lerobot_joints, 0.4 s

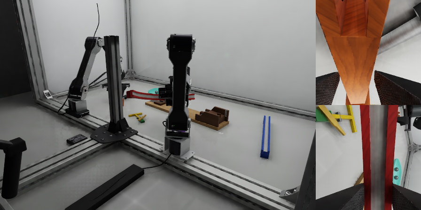R joints 30 83 23 30 -26 -97, 263 -45 126, 43 78 -46, 34 33 88, 28. L joints 19 128 83 -74 20 -39, 290 331 30, -32 -47 -82, 88 -47 -8, 43. Camera -594 -693 500, 72 59 -36, 63 -78 0
{"right_j1.pos": 30.4, "right_j2.pos": 82.9, "right_j3.pos": 23.2, "right_j4.pos": 29.5, "right_j5.pos": -26.3, "right_j6.pos": -97.0, "right_grip.pos": 31, "left_j1.pos": 18.9, "left_j2.pos": 127.7, "left_j3.pos": 82.7, "left_j4.pos": -73.7, "left_j5.pos": 20.0, "left_j6.pos": -39.3, "left_grip.pos": 49}

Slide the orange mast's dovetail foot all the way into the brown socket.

{"right_j1.pos": 30.4, "right_j2.pos": 82.9, "right_j3.pos": 23.2, "right_j4.pos": 29.5, "right_j5.pos": -26.3, "right_j6.pos": -97.0, "right_grip.pos": 0, "left_j1.pos": 18.7, "left_j2.pos": 127.8, "left_j3.pos": 82.4, "left_j4.pos": -73.5, "left_j5.pos": 20.4, "left_j6.pos": -39.3, "left_grip.pos": 48}
